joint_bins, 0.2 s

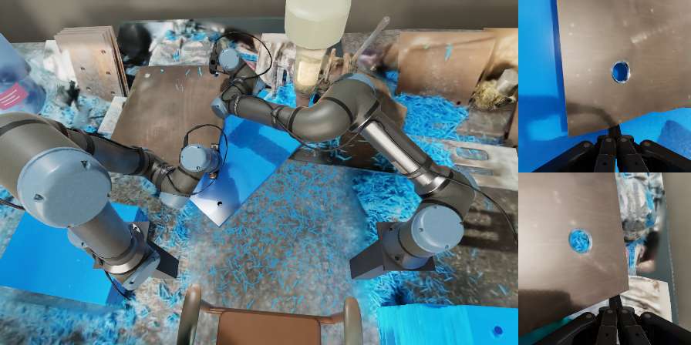R joints -37 -159 -44 -40 62 -37, 787 131 20, 63 7 -77, 77 -15 62, 1. L joints -126 -99 -146 -1 102 -119, 304 167 35, 45 -3 -89, 89 -7 45, 1. Camera -228 -15 1005, 45 2 -89, 1 -100 -2

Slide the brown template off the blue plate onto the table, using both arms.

129 129 126 129 129 128 0 128 128 128 128 128 127 0
